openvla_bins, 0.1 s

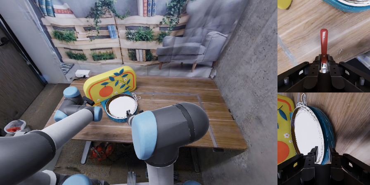R -74 186 949, -30 5 95, 32 95 5, 26. L -365 193 909, 0 68 73, 85 39 -36, 13. Camera 907, 0 -68 -73

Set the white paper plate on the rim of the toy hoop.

131 127 117 139 124 132 97 128 128 128 128 128 128 0
